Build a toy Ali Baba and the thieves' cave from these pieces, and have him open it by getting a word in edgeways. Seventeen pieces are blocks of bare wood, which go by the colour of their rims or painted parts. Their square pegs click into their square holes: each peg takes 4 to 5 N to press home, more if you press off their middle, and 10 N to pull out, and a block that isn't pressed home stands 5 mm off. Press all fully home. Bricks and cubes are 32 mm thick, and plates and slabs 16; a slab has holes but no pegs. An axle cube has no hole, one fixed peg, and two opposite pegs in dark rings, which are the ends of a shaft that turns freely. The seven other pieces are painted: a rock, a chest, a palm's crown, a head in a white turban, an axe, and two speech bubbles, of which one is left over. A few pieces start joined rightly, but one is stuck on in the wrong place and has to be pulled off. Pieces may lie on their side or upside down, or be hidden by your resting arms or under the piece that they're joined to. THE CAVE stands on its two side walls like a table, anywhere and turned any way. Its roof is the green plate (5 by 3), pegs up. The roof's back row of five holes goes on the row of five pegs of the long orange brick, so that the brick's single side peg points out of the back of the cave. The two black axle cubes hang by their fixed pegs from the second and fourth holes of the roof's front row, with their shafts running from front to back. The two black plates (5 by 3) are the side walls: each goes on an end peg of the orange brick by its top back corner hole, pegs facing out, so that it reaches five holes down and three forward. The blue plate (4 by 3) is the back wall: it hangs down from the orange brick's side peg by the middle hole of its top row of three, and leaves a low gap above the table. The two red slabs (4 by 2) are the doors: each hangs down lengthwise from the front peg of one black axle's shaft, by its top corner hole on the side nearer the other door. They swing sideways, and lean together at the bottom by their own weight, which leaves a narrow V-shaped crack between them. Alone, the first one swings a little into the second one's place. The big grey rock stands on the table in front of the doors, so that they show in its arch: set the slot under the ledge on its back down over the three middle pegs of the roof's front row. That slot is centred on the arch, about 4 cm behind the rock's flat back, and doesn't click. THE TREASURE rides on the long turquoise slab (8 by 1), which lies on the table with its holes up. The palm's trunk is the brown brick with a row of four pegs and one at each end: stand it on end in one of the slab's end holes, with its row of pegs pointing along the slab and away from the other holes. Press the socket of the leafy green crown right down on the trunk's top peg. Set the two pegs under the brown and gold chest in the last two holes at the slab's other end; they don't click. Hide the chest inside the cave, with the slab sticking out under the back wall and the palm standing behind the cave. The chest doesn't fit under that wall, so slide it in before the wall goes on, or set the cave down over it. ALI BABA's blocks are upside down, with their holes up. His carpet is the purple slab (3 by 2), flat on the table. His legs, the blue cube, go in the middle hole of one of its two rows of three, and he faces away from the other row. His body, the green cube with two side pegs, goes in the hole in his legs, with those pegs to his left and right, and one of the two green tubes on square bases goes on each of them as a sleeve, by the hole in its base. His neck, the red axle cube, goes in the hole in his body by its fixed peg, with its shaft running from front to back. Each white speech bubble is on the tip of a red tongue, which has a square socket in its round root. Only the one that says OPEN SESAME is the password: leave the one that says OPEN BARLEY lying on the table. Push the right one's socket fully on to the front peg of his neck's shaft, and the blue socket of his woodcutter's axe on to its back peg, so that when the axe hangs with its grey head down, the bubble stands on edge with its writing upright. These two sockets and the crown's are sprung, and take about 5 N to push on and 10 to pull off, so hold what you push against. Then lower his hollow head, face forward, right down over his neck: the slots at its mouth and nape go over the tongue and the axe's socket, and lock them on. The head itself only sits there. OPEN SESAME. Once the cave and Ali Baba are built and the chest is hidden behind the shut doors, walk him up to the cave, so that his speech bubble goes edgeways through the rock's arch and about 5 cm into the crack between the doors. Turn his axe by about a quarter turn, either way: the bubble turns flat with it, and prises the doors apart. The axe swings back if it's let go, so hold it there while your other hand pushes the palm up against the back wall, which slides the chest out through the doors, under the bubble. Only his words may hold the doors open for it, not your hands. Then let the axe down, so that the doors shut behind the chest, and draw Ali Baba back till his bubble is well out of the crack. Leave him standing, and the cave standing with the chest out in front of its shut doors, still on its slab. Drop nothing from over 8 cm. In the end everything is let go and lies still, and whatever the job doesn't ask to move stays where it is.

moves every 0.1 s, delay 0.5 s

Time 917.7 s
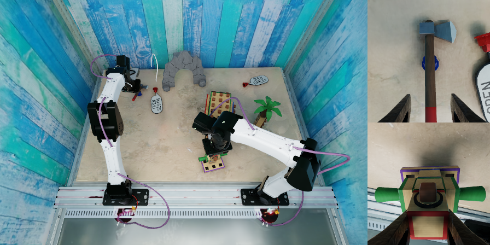C560 R526700327497600503597502524031 L428715425503591541599503486038

L501507507
L501509506
L501508506
L502505506
L502506506
